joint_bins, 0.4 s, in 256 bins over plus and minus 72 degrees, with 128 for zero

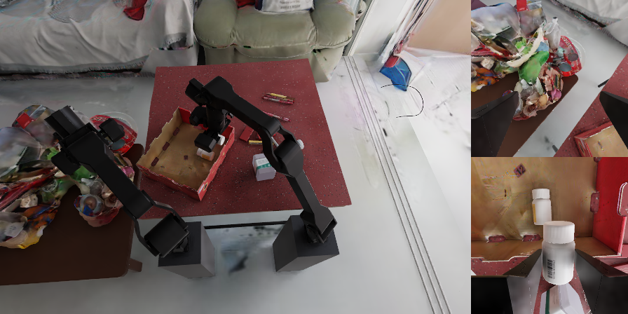R joints 44 130 130 -85 -1 -16, 326 86 142, 5 7 -100, 86 -51 1, 30. L joints 43 69 68 -43 1 0, 254 459 248, 53 46 -71, 67 -74 2, 86. Camera -174 43 879, 49 -2 -87, -6 -100 -1

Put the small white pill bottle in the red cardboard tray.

143 135 114 148 129 140 0 128 128 128 128 128 128 255
